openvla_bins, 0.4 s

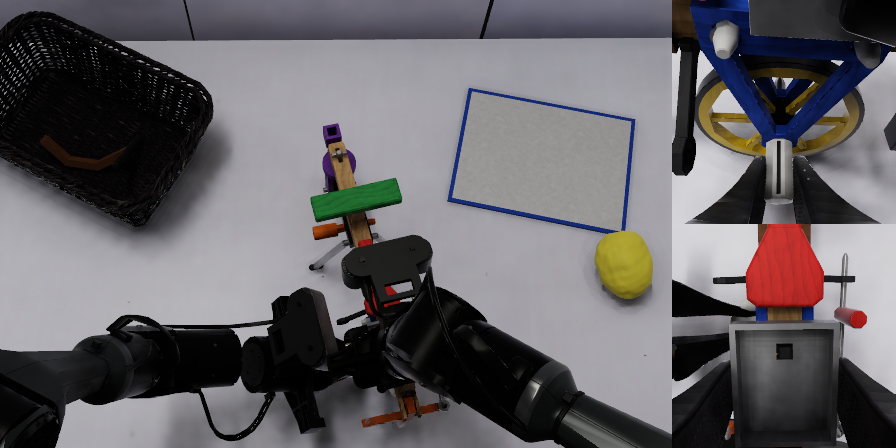R 59 121 810, -6 16 99, 97 -22 10, 51. L 17 149 898, 80 7 59, 24 87 -43, 13. Camera 931, 0 -40 -92

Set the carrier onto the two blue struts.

128 128 128 129 128 128 158 128 128 128 128 128 128 0
